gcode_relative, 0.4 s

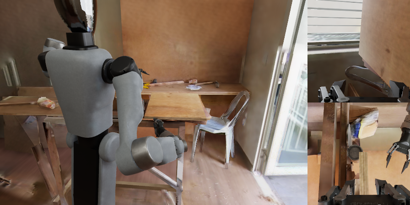R 289 -191 45, 71 70 0, 0 0 100, 32. L 622 39 193, 57 -73 -38, -20 32 -93, 71. Camera -651 -678 572, 83 43 -36, 46 -89 -1

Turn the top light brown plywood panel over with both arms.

T1 G91 G1 X21.8 Y31.1 Z-2.3 A-0.1 B-0.1 C0.0 S30.6
T2 G91 G1 X0.1 Y0.5 Z-0.1 A0.0 B0.0 C0.0 S69.6
